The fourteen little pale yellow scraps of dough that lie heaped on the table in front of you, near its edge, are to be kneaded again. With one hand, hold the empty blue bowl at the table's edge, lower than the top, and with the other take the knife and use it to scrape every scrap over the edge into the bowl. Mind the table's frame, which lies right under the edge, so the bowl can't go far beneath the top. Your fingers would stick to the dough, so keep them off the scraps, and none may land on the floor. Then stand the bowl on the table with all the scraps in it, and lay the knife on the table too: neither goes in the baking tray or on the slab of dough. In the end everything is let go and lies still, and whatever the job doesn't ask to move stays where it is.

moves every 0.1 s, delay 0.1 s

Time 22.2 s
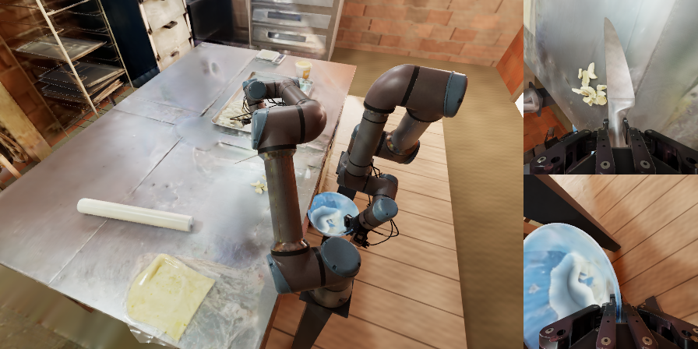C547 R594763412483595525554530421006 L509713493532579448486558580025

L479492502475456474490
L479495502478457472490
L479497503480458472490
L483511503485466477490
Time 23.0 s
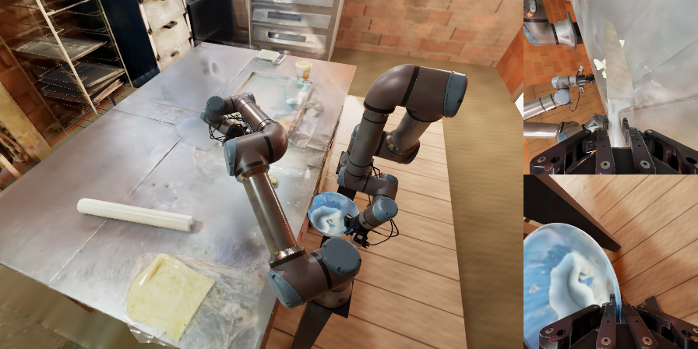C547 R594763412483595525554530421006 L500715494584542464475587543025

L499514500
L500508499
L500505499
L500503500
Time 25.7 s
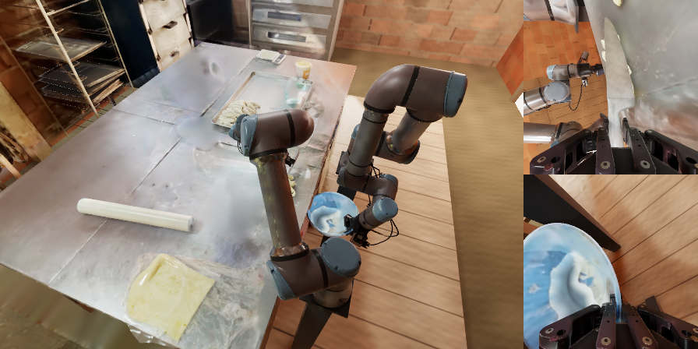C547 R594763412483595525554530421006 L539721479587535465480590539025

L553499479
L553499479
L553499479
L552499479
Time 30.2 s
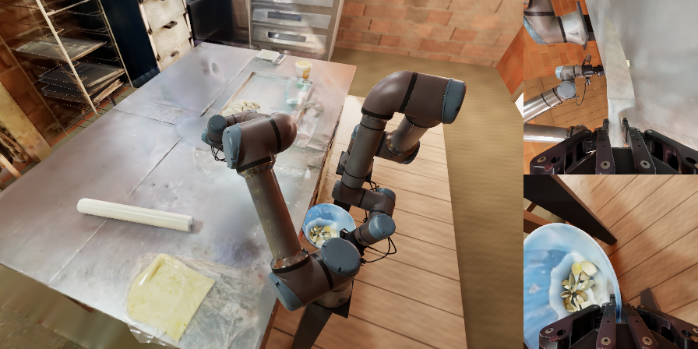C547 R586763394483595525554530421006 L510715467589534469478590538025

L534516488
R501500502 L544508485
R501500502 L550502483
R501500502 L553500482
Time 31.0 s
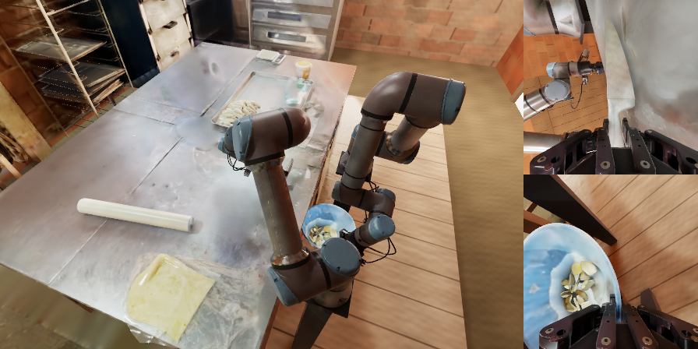C547 R586764394483595525554531421006 L529720459589534469479590538025

L555499481
L555499481
L556499481
L556499481
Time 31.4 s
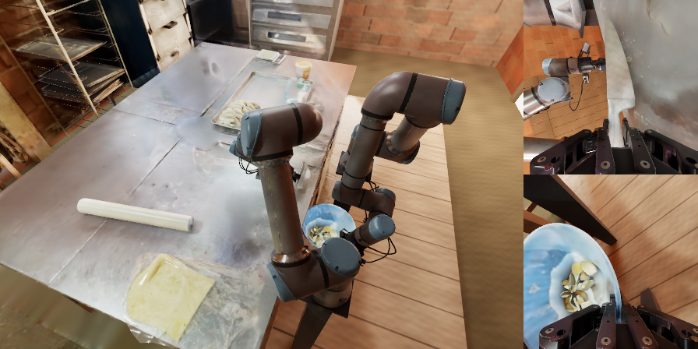C547 R586764394483595525554530421006 L542720455589534469479590538025

L556499481
L555499481
L555499481
L547484483
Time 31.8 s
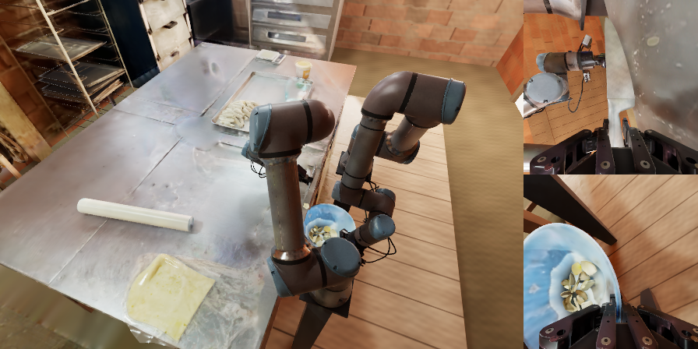C547 R586764394483595525554530421006 L556720450589534469478590538025

L539469486
L519449494
L501433501
L470433514
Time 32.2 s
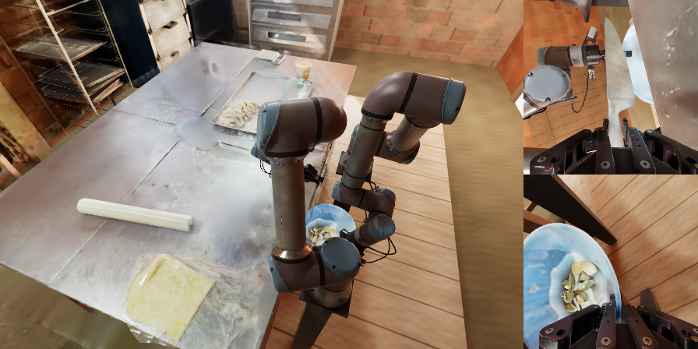C547 R586764394483595525554530421006 L565714447589534469478590538025

L443436526499500501490
L421443535
L407449540499499501490
L400454543
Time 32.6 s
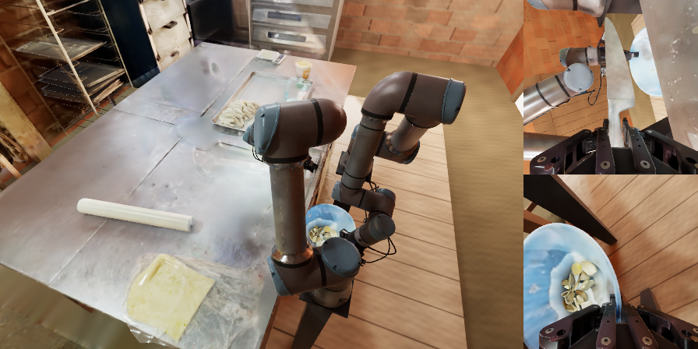C547 R586764394483595525554530421006 L554699452588535469478590537025

L396456544499498500490
L394457544
L393457544499498500490
L398460542
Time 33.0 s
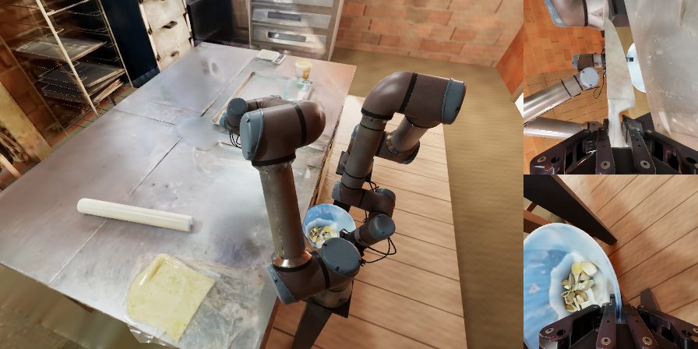C547 R586764394483595525554530421006 L530688463589535470477590536025

L403462540498498501490
L420469532
L436475525
L458484516
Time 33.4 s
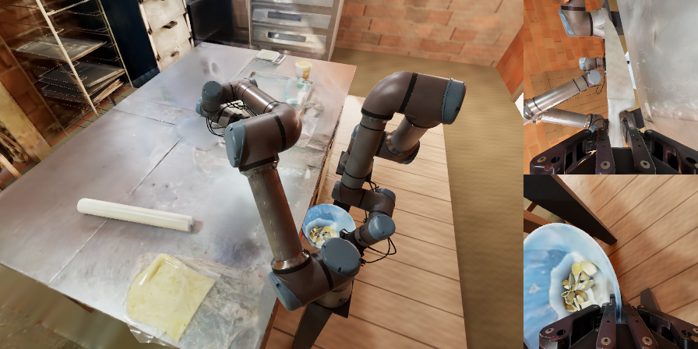C547 R586764394483595525554530421006 L506679474589535470476591535025

L475490509
L487495505
L493497502
L497499501
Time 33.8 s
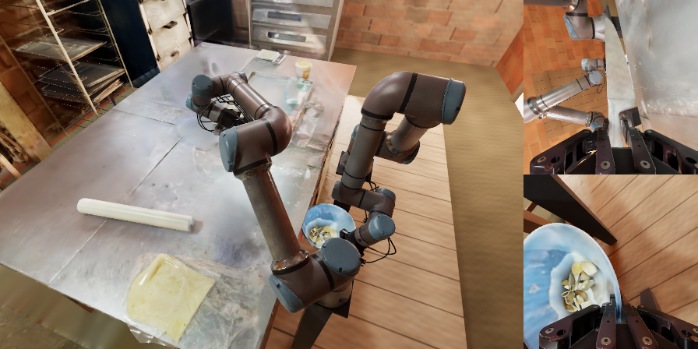C547 R586764394483595525554530421006 L499676477589535471476591534025

hold
hold
hold
hold
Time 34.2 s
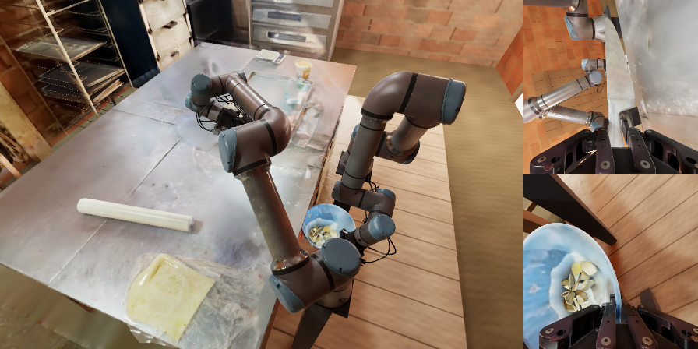C547 R586764394483595525554530421006 L498676477589535471476591534025

L498506498501499504490
L496512496502499509490
L490526492504497520490
L485537488506495530490
L479551484508493540490
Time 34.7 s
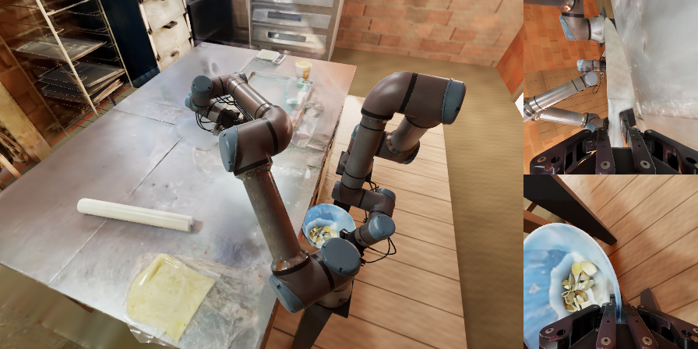C547 R586764394483595525554530421006 L497679476586542472469588535025

L475560481510491548490
L472566479511490552490
L471568478511489555490
L469569478512489556490
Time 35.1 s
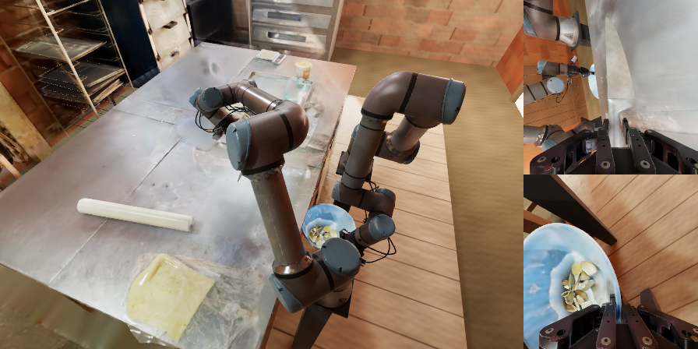C547 R586764394483595525554530421006 L491693472566572480438568538025

L469569478512489557490
L470570479512489554490
L472571481511490550490
L480566485509492537490
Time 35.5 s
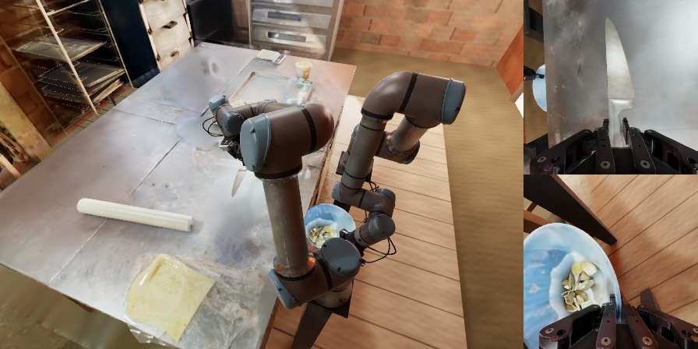C547 R586764394483595525554530421006 L483711466527596492411528537025

L486560490506495525490
R508501497 L493547494504497515490
R516501493 L497536496502498508490
R527502489 L500525498501499504490
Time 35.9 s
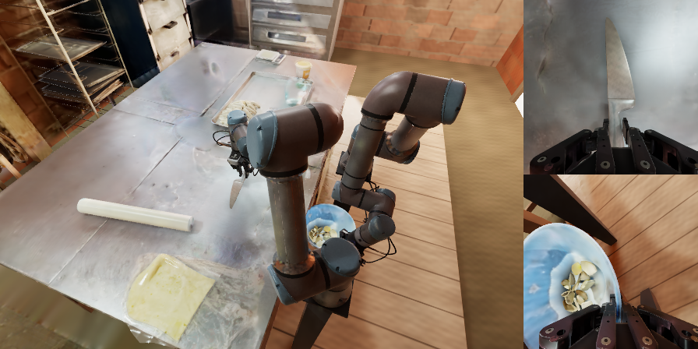C547 R586764394483595525554531421006 L479726464503600499406503533025

R536503486 L501515499
R537489486 L501508499500500501526
R535474487 L501504499500500500526
R525451490 L501502499500500500526
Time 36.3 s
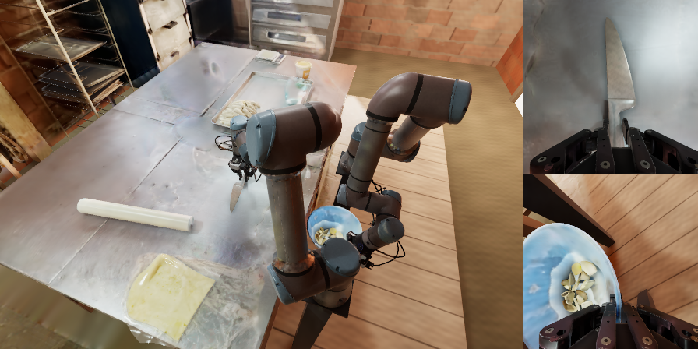C547 R593763391483595525554531421006 L479730463500600500405500532025

R516432493 L501501500500500500526
R508419496 L501491500500500500517
R504411498 L501482500
R501407500 L499460494
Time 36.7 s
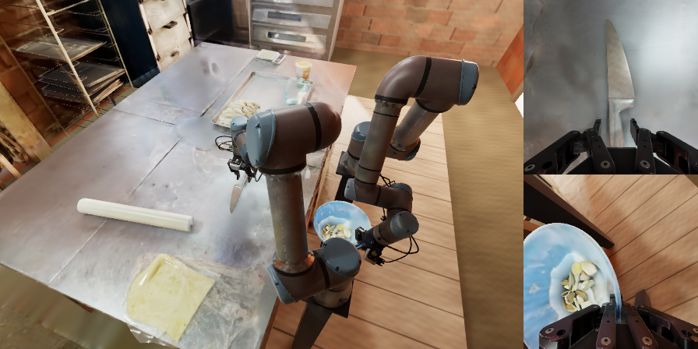C547 R598749389483595525554531421006 L479731463500600500405500532051

R500405501 L496440489500498500500
R494405505 L489428469500494500500
R488405510 L482422448500490500500
R473413521 L475426427500486500500
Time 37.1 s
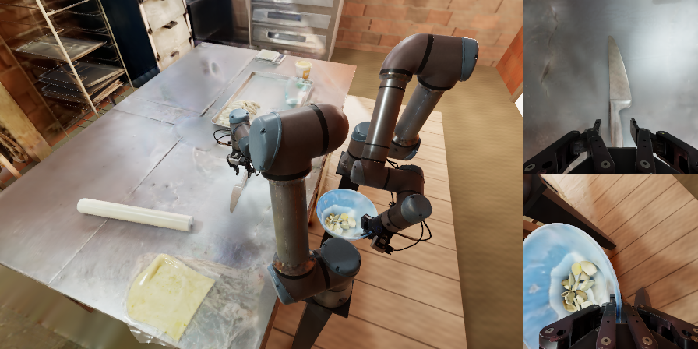C547 R598727389483595525554531421006 L478719460500600499405500531050

R460421531 L471431411500483500500
R444441544 L468437401500481500500
R432458553 L467441396500480501500
R424476560 L467443394500480501500
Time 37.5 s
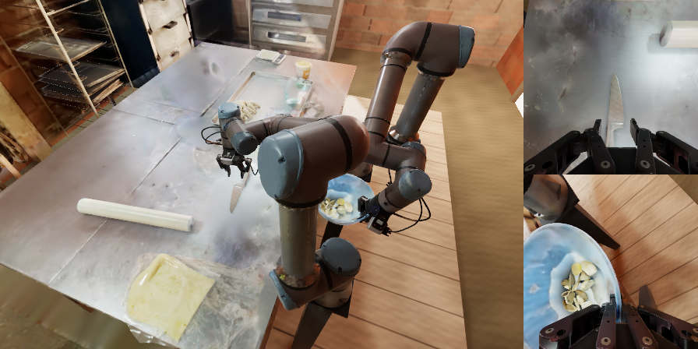C547 R589708395483595525554530421006 L472702441500600499402500518050

R419488564 L467444393500480501500
R416495566 L469447398500481500500
R415499567 L471450404500482500500
R414501568 L477459421500485500500
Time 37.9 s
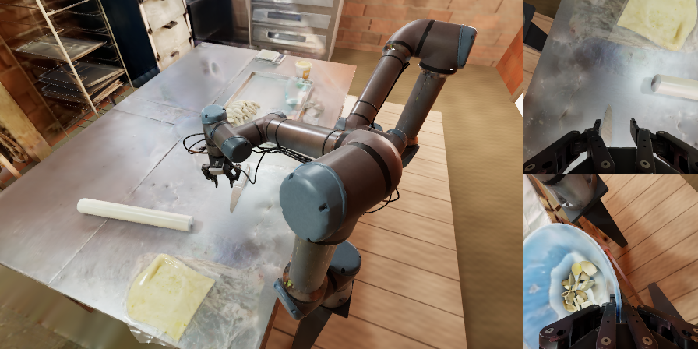C547 R570704410483595525554530421006 L463689416500600499400500502050

R414502569 L482467438500488500500
R422511563 L488477459501492500500
R430520557 L492485475501495500500
R449527541 L496491486
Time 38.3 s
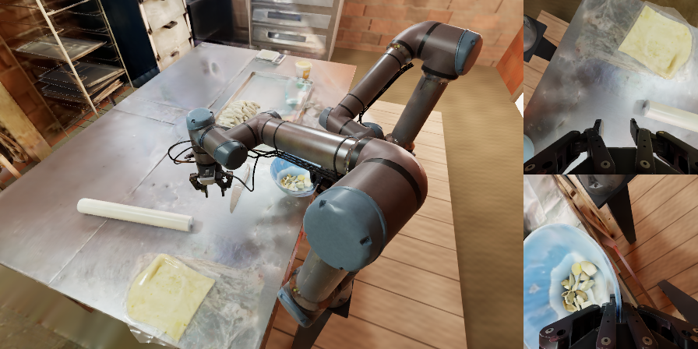C547 R549705426483595525554530421006 L458681400500600499400500491050

R467532528 L498494493
R481529516 L499495497
R491525509 L499496498
R496517504 L499497499
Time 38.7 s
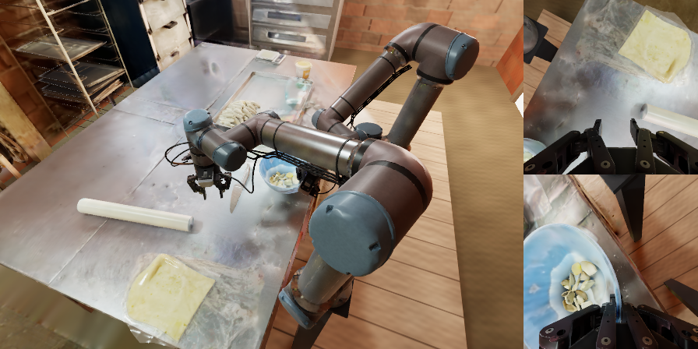C547 R540711434483595525554530421006 L458680398500600500401500489050

R498511502 L499498500
R499506501
R499503501
hold
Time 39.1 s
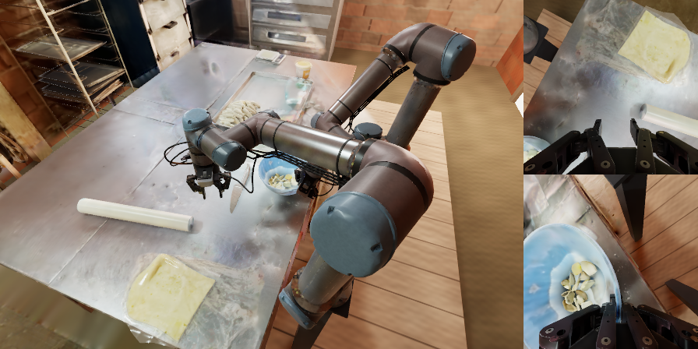C547 R539715434483595525554530421006 L457679397500600500401500489050

hold
hold
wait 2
R501500500500500500531
R501500499500500500531
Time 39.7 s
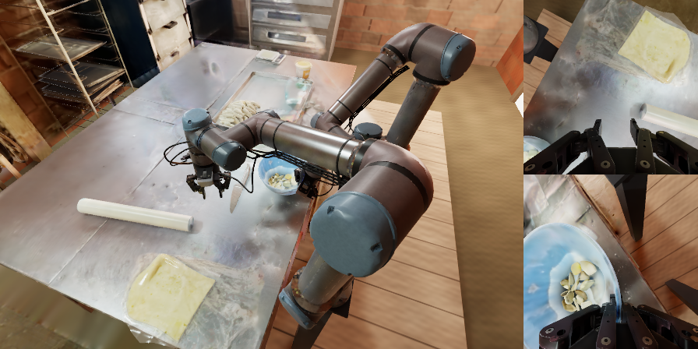C547 R539715435483595525554531421005 L457679398500600500401500489050

R501500499500500500531
R500500499500500500531
R500500499500500500526
R500500500500500500510
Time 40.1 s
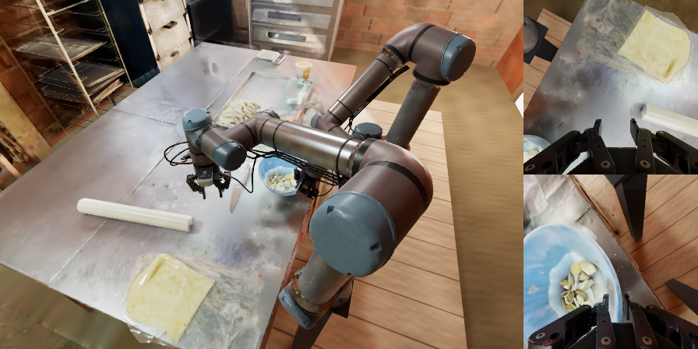C547 R539715435483595525554530421031 L457679398500600500401500489050

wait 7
R501490497
R503480495
R507457489500500500514
R511437484500500500514
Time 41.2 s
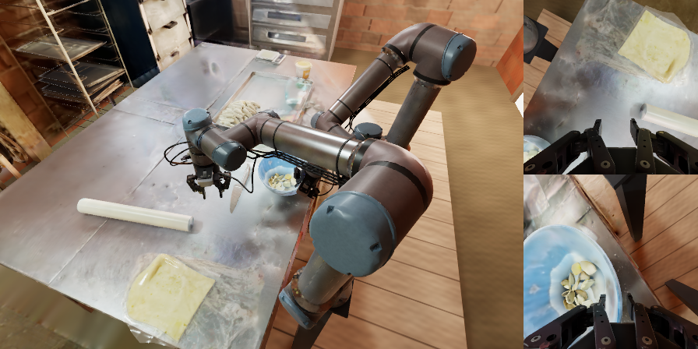C547 R539713434483595525554530421036 L457679398500600500401500489050

R513420482500500500526
R513409482500500500526
R512418485500500500525
R510430488500500500517
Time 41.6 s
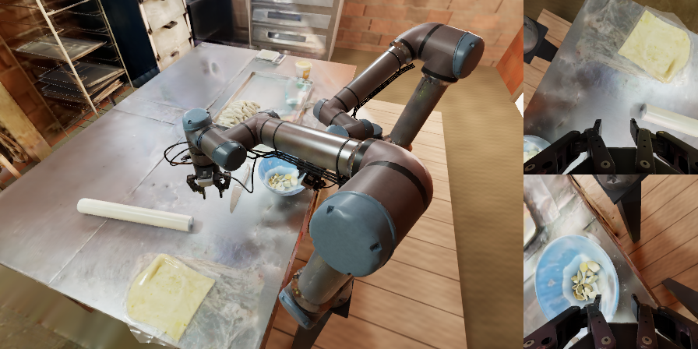C547 R541696430483595525554530421052 L457679398500600500401500489050

R507452492500500501512
R505470495500500501505
R503483497
R502492499
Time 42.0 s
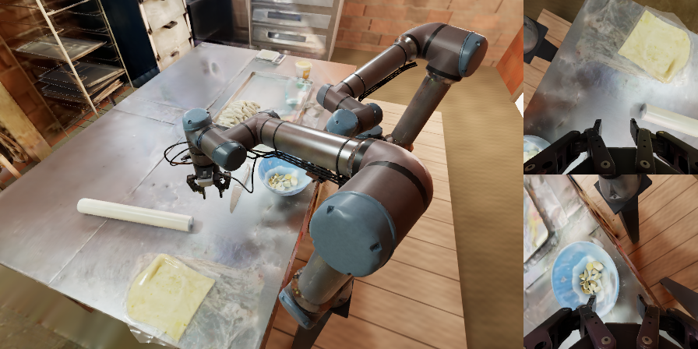C547 R543683428483595525554531421067 L457679398500600500401500489050

R501496499
R500498500
hold
hold
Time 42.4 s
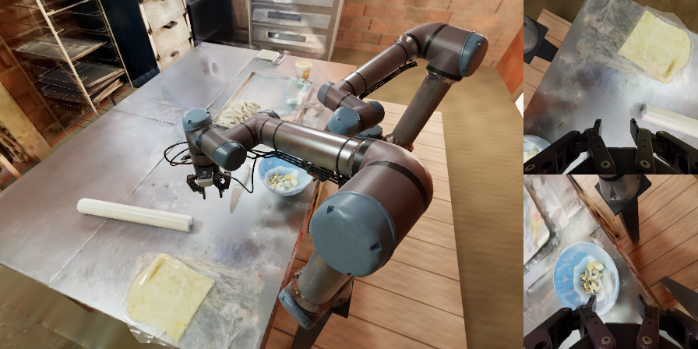C547 R544681428482595525553531421067 L457679398500600500401500489050

hold
hold
hold
hold
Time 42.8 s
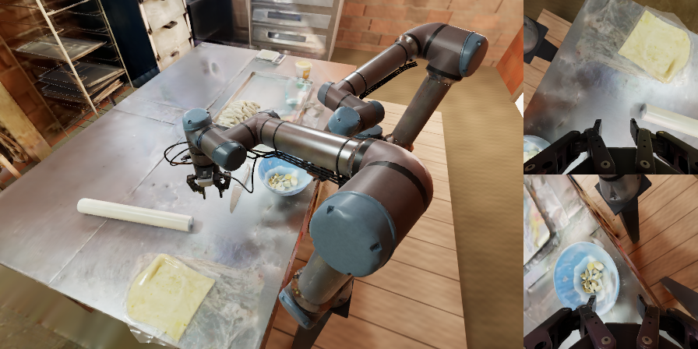C547 R544681428482595525553531421067 L457679398500600500401500489050

hold
hold
hold
hold
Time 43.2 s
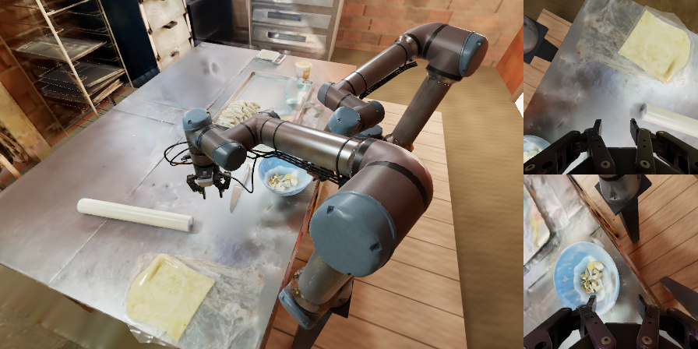C547 R544681428482595525553531421067 L457679398500600500401500489050

hold
hold
hold
hold
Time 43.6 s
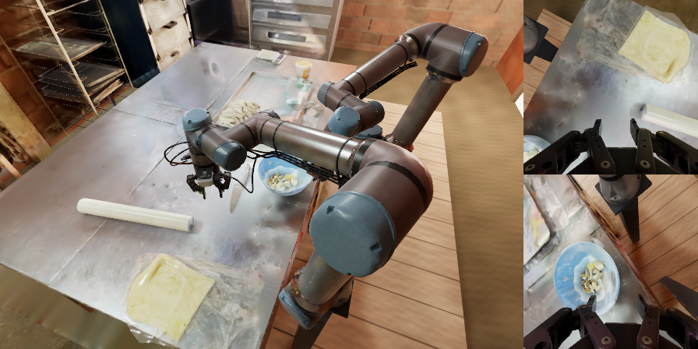C547 R543681428482595525553531421067 L457679398500600500401500489050

done
